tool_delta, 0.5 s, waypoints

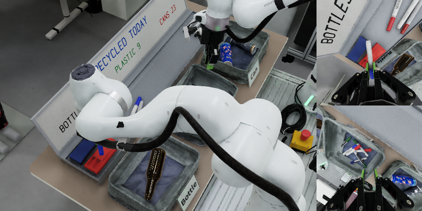R 214 1037 996, -6 98 -21, -7 20 98, 35. L -193 1059 651, 0 100 -1, 97 1 24, 14. Camera 1199, 1 80 60, 100 -1 0

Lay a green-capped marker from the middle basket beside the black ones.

R510429611500499438499 L500500500500500500486
